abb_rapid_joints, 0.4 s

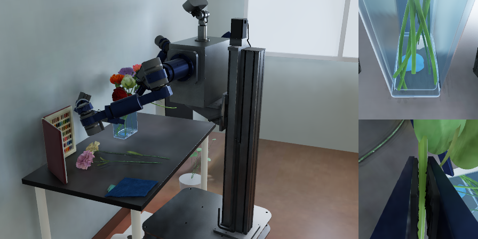R joints -45 115 38 -102 13 115 3, 380 86 260, 41 35 -84, 86 -46 23, 4. L joints 24 62 -5 -69 -137 43 79, 528 82 114, 7 -89 -45, -100 -9 1, 85. Torso joints 507. Base. Camera -801 1591 844, 49 -80 -34, -85 -52 0
T_ROB_R: MoveAbsJ [-45.2,115.2,37.5,-102.0,13.1,115.2,3.3], vmax, fine, tool0;
T_ROB_R: g_MoveTo 3.6;
T_ROB_L: MoveAbsJ [24.1,61.8,-5.1,-69.3,-136.8,42.6,79.5], vmax, fine, tool0;
T_ROB_L: g_MoveTo 85.2;
Set_torso [507.1];
Set_base [0.0,0.0,0.0];

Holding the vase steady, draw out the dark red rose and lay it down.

T_ROB_R: MoveAbsJ [-46.7,114.2,36.5,-102.8,13.6,116.0,3.9], vmax, fine, tool0;
T_ROB_R: g_MoveTo 0.9;
T_ROB_L: MoveAbsJ [23.6,59.5,-5.6,-70.8,-137.0,43.6,79.2], vmax, fine, tool0;
T_ROB_L: g_MoveTo 86.0;
Set_base [-0.1,0.1,0.0];
